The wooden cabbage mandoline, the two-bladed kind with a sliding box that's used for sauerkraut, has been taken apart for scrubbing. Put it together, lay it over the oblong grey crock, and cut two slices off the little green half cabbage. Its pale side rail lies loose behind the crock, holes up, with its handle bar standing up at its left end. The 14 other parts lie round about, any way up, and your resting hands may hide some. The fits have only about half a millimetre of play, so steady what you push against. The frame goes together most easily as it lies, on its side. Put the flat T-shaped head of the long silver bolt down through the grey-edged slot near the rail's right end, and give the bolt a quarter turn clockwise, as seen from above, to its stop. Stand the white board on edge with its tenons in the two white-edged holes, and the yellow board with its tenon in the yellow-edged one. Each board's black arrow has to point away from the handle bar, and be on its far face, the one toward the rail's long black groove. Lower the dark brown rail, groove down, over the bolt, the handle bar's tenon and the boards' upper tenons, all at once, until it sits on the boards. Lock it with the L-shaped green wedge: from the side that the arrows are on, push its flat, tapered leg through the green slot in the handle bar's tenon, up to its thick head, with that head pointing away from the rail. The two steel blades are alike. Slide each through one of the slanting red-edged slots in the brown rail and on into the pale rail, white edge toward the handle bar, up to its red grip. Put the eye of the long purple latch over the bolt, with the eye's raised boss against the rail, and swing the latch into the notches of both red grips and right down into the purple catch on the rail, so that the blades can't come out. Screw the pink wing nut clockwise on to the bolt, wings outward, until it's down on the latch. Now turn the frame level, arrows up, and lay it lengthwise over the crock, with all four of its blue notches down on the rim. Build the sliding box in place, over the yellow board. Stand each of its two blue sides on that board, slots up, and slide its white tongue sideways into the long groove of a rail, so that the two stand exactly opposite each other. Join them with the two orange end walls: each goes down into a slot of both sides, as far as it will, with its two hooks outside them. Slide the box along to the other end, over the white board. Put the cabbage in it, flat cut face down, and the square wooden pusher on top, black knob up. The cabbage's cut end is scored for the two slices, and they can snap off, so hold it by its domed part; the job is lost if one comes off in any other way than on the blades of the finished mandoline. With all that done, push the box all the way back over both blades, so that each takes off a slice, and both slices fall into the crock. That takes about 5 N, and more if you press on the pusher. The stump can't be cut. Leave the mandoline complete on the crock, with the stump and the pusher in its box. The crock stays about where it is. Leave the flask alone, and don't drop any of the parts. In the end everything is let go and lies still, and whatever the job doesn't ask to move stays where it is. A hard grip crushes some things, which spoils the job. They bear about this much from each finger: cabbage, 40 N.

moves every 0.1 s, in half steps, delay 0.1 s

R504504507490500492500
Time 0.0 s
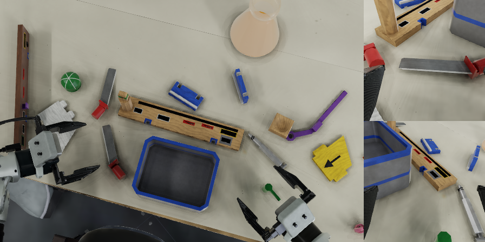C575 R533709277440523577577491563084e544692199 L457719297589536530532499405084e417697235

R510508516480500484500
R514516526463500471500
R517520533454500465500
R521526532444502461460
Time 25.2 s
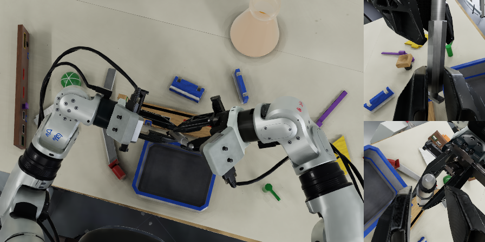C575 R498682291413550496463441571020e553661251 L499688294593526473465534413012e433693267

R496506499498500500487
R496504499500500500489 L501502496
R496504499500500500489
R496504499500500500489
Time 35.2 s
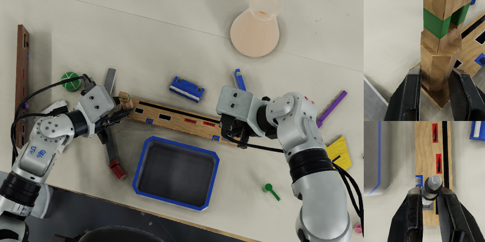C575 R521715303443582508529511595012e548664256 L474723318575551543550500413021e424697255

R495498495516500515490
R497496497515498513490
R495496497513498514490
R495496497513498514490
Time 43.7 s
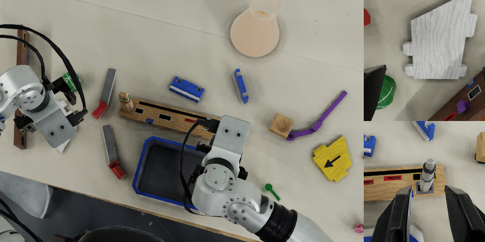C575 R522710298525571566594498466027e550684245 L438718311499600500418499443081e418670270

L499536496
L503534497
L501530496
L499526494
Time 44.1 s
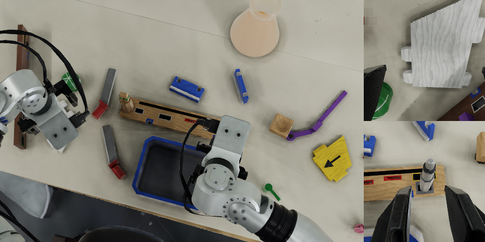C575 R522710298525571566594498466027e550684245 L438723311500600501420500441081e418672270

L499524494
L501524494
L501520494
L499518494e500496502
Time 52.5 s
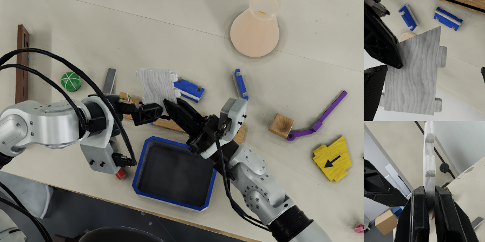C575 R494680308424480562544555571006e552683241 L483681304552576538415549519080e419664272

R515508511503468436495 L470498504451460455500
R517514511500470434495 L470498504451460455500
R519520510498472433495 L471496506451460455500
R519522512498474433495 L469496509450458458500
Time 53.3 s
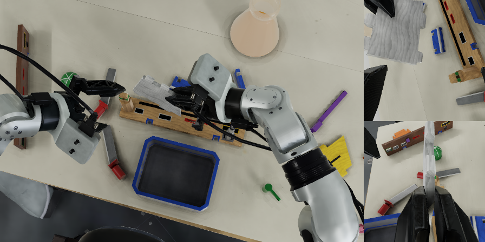C575 R494684310415547524535517592006e548660257 L472683305573564525457571444080e409665258

R510588518500482443495 L466494512451458462500
R506602519504488454495 L466494512451456462500
R499588516511496475495 L468494511451456463500
R498572517514500489495 L466498512449456464500
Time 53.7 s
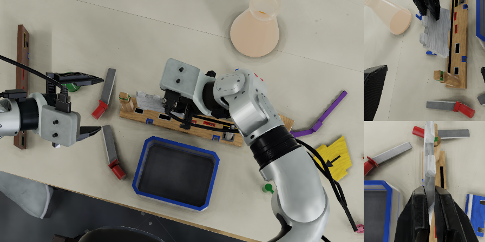C575 R492700311431572512525509596006e539659264 L466684307580554526491554417080e406665253

R499550515514504499495e501542496 L465496510451456463500
R492536512513504503495e501538496 L465498510451456463500
R497518515513506503495 L463502508451454463500
R497508515511502502495 L461502508454454465500
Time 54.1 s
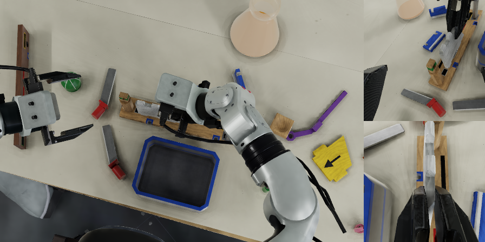C575 R491711311433572516526503597006e538666264 L460684309582545534525525406080e405667248

R499500513507502503495 L458506505462454465500
R502498510 L458508503472454467500
R506496509 L467508497493464479500
R506494509 L476506495510476490500
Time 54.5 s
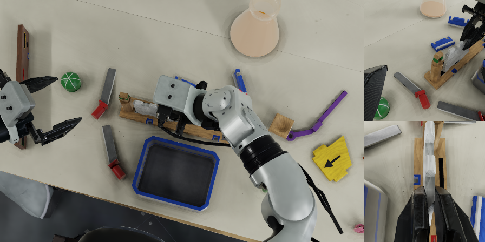C575 R490712312432571517526501597006e538668263 L452686310579536549554496416080e404672242

R506492509 L490502494514490499500
R506492509 L495500497509496504500
R506494507
R505496505 L499504496
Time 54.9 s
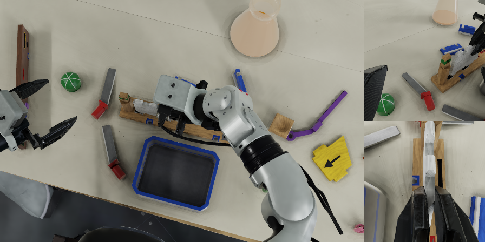C575 R490712312432571518526500596006e538668263 L450686310576530557560499420080e404676237

R503496503 L501506496
R503498503 L501506496
L501504496
L500504498
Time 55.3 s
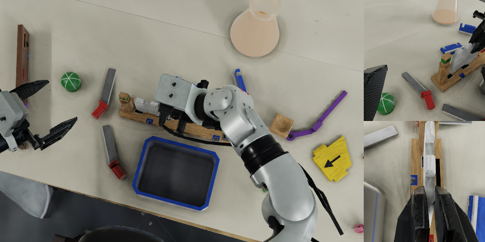C575 R490712313432571519527500596006e538668263 L450686309576531557560499420080e404675237

hold
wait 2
R496500501
R492500500
R490502500500498500495
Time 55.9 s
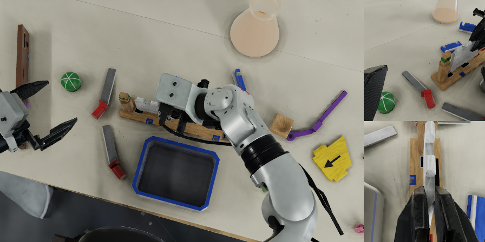C575 R491712313432571519527500596006e538668263 L450687309576532557560500420080e404675237

R485502499
R487506499
R491508498
R493508497
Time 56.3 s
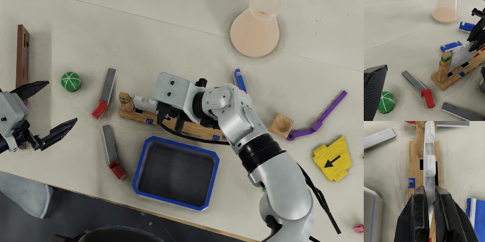C575 R490712313432571520527499596006e537668264 L450687309576532557560499420080e404675237

R493506495
R495506495
R495506495
R495506495
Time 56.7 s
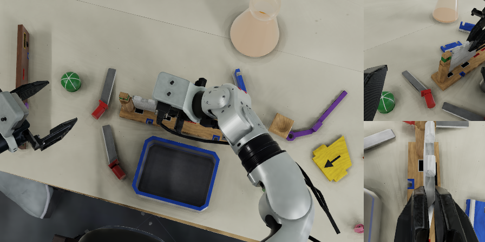C575 R489712314432571520527499596006e537668264 L450687309576532557560499420080e404675237

R497506497
R499506496
R500504498
hold
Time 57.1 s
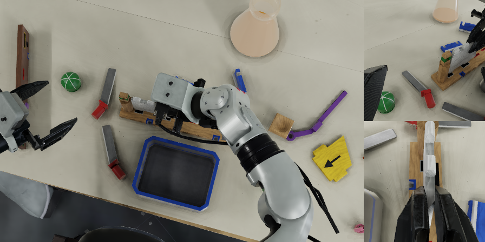C575 R489712313432571519527499596006e536668264 L450687309576532557560499420080e404675237

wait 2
R500502498
R500504498
R500506498
R500504500
R500504500
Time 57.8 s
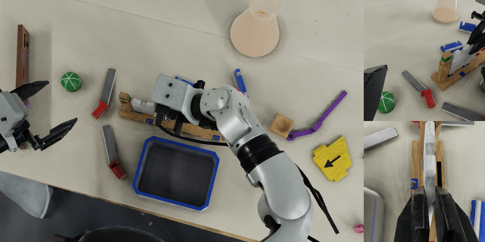C575 R489713313432571518526500597006e536669264 L450687309576532557560499420080e404675237

R500504502
R500506502
R500506502
R500506502500498502495
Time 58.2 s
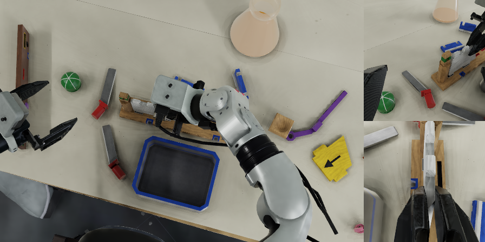C575 R489714313432571518526500597006e536669264 L450687309576532557560499420080e404675237

R500504502
R500506502
R500508500
R502508500
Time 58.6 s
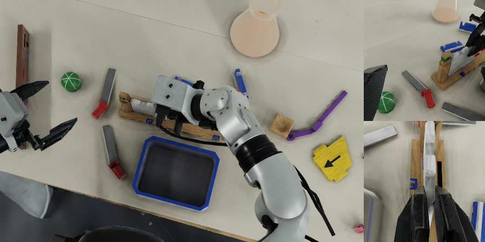C575 R488715313431570518525500597006e535670264 L450687309576532557560499420080e404675237

R502508500
R500506500
R500504502
hold
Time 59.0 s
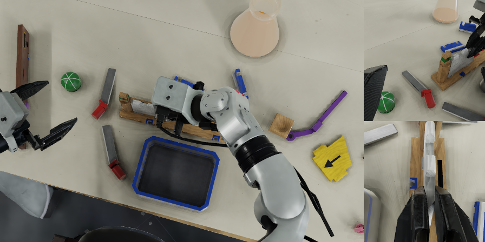C575 R488716313431570518525500597006e535670264 L450687309576532557560499420080e404675237

hold
R502504500
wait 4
R500502500500502498516
R500502500500502498516
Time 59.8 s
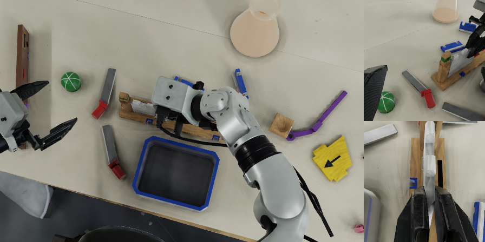C575 R488716313431570518525500597008e535670264 L450687309576532557560499420080e404675237

R507494496498500500511
R509480496
R519470494
R527462494
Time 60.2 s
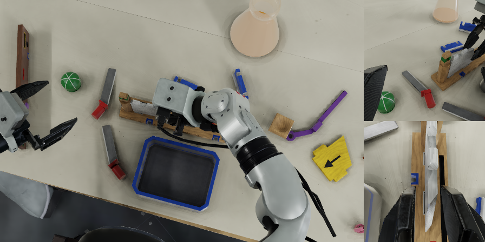C575 R490716312432571518525500597020e537670263 L450687309576532557560499420080e404675237

R529452494
R532448495
R518442490496504493500
R509440486493510479500
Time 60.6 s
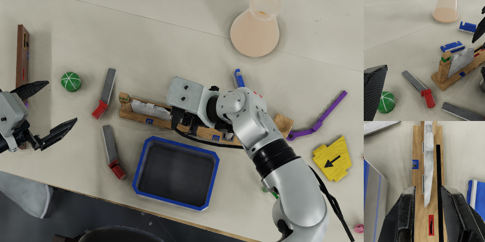C575 R496710311433572518526500597020e541666261 L450687309576532557560499420080e404675237

R499410486495526468500
R499390488500542463500
R505394505513552483540
R515412521528556504540
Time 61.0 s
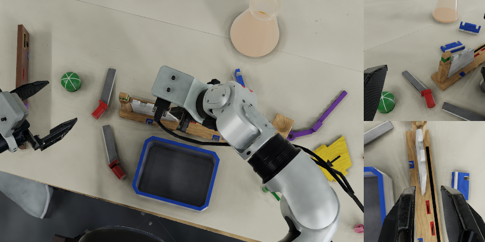C575 R496694310451582529541493591028e542655262 L450687309576532557560499420080e404675237

R530434534536556523540
R543442538539554530530
R561456536538556533517
R568458532538556535506e540568459
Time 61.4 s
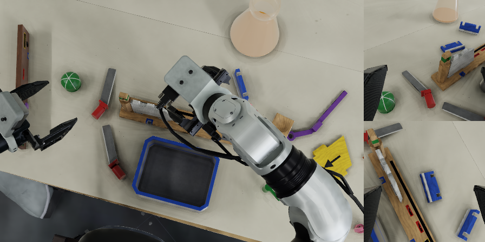C575 R503687315460570558571484569080e547658258 L450687309576532557560499420080e404675237

R583472523534558536500e538572447
R596480516532560536500
R607492501528562535500
R612500490524564534500
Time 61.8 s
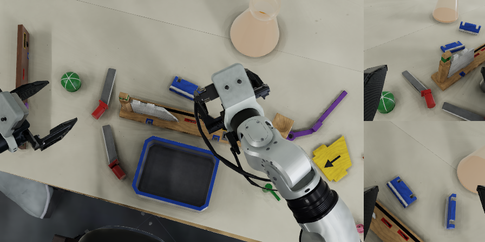C575 R519689318474554580593492536083e554671248 L450687309576532557560499420080e404675237

R617512473515564532500
R617516462510564528500
R615526446502564526500
R609530437497562523500
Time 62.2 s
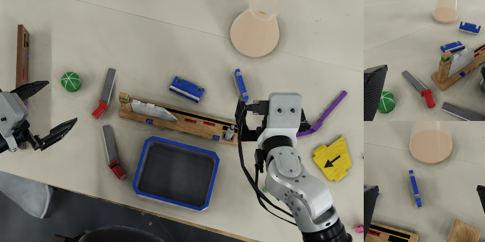C575 R539697312500549587600508495083e557680233 L450687309576532557560499420080e404675237

R603536429492562518500
R598542424486562513500
R587546422479564509500
R578552424477564507500
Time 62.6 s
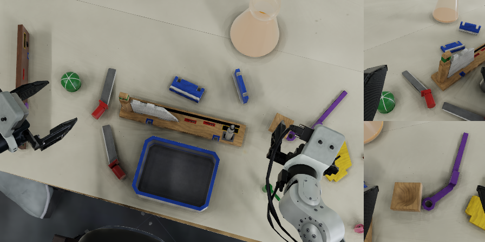C575 R558707298528559576588515456083e557684221 L450687309576532557560499420080e404675237

R558556438474560502500e477538497
R553560450472558496500e470542515
R536548470476544491500
R531536481479534488500
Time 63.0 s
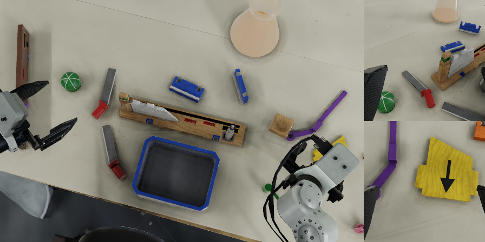C575 R567718288550570551566507426083e554689220 L450687309576532557560499420080e404675237

R514520491490518492500
R507508494495508495500
R503498497
hold
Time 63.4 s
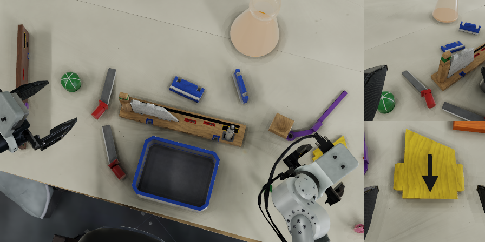C575 R570722286557571540558500418083e552691223 L450687309576532557560499420080e404675237

R500496502
R500496502
R500496502
R500496502
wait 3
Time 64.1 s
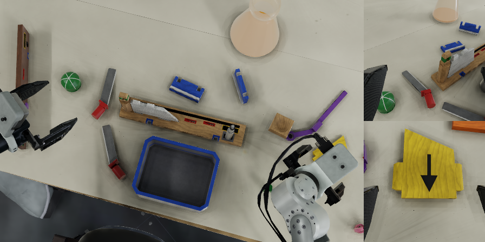C575 R570722286558571540558499418083e552691223 L450687309576532557560499420080e404675237

hold
R507510505
R514520507
R520526508
R516524507
R512520508
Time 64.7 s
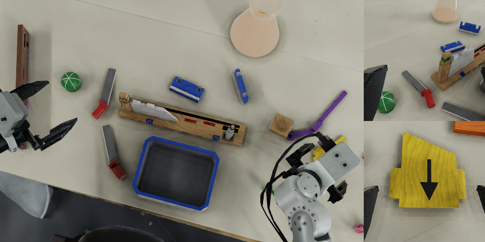C575 R572724287558570541558499418083e552691224 L450687309576532557560499420080e404675237

R507516505
R505514503
R505514503
R505514505
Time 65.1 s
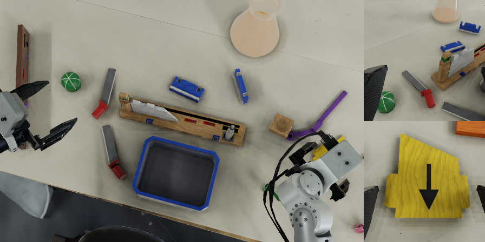C575 R574726288558570540558499418083e552691225 L450687309576532557560499420080e404675237

R507514505
R505514505
R503512503498500502460
R500508500498500502460
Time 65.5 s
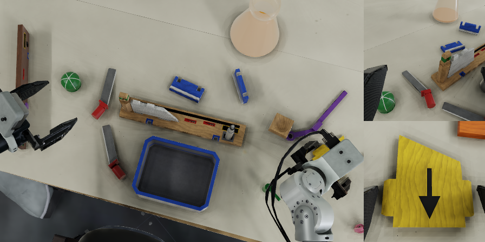C575 R575728289558570540558499418078e551691226 L450687309576532557560499420080e404675237

R498506498498500502460
R498506498498500502460
R498506498498500502460
R498506498
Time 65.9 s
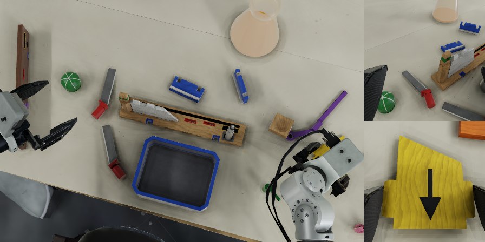C575 R575728290558571540558499418073e551691226 L450687309576532557560499420080e404675237

R498506498
R497506497
R497504497
R498504498
R498504498
R498504498
R498504498
R498504498
R498504498
R498504498
hold
R498504498
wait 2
R497492497 L509476496511508496500
R497480497 L519452492523516491500
R480470502505490503490 L534428488540530487500
R471460508513482503490 L542418487554540486500
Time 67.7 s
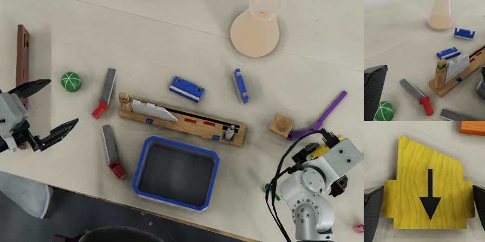C575 R574728289556573540559500419073e552691225 L452682309580525554555504417080e405676238

R446438516528466504490 L546426486559546489460
R423418525540452506490 L546438484558548496460
R404404529547442508490 L546448484558548502460
R396398531549440508490 L545456482557548506477
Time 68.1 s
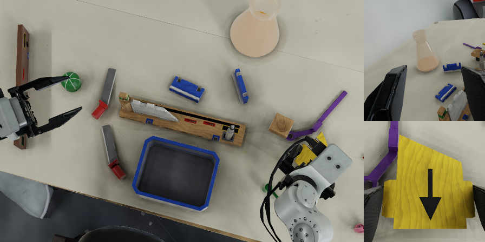C575 R562721290541569560574514434073e553690219 L461667306594503534531535412040e407680246

R394396529549438508490 L544462484556546512490
R395398525549438508490 L542468485555544519500
R396400522547438508490 L542476487554542523500
R394402521547440508490 L542480487555542527500
